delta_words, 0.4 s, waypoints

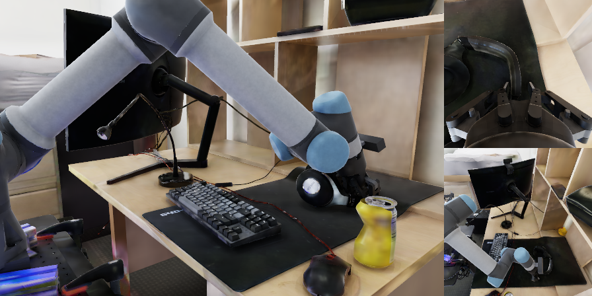R 358 312 813, 40 90 19, 42 1 -91, 44. Camera 344, 0 20 98, 100 1 0

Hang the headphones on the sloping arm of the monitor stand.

R up 1 away 3 tipaway 0 open 1
